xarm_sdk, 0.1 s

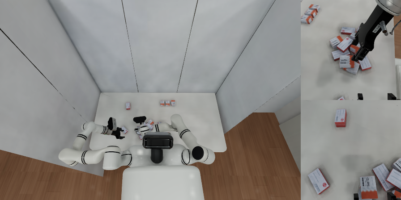R 297 129 111, 38 18 -91, 19 -98 -12, 57. L 241 267 159, 11 -53 -84, -98 -20 0, 49. Camera -159 16 1396, 50 2 -87, -1 -100 -2
right.set_servo_cartesian([296.8, 128.7, 111.0, -172.6, -24.0, 7.9])
right.set_gripper_position(813)
left.set_servo_cartesian([240.6, 266.8, 159.4, -179.7, -32.8, -78.4])
left.set_gripper_position(708)

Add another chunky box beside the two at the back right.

right.set_servo_cartesian([304.0, 130.3, 87.4, -172.6, -24.1, 7.9])
right.set_gripper_position(839)
left.set_servo_cartesian([240.7, 266.6, 159.8, -179.7, -32.9, -78.3])
left.set_gripper_position(722)
